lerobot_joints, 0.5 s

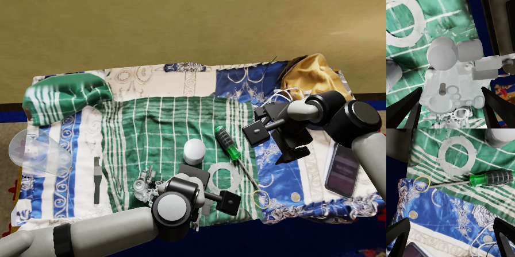R joints -56 49 -51 -80 -3 -5 -86, 486 -233 186, -18 22 -96, 93 35 -9, 90. L joints -55 22 -76 -107 -18 54 -69, 385 -46 117, -1 -8 -100, -93 36 -1, 63. Camera 270 -8 881, 35 -7 -93, -6 -100 5
{"right_j1.pos": -55.8, "right_j2.pos": 49.3, "right_j3.pos": -51.0, "right_j4.pos": -79.9, "right_j5.pos": -3.0, "right_j6.pos": -5.0, "right_j7.pos": -85.9, "right_grip.pos": 100, "left_j1.pos": -54.6, "left_j2.pos": 21.6, "left_j3.pos": -75.6, "left_j4.pos": -106.6, "left_j5.pos": -17.7, "left_j6.pos": 53.8, "left_j7.pos": -69.0, "left_grip.pos": 70}

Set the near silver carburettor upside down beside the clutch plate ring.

{"right_j1.pos": -59.2, "right_j2.pos": 49.1, "right_j3.pos": -54.9, "right_j4.pos": -84.0, "right_j5.pos": -17.0, "right_j6.pos": -7.2, "right_j7.pos": -79.9, "right_grip.pos": 100, "left_j1.pos": -51.0, "left_j2.pos": 16.9, "left_j3.pos": -78.7, "left_j4.pos": -97.6, "left_j5.pos": -21.0, "left_j6.pos": 53.4, "left_j7.pos": -67.2, "left_grip.pos": 51}
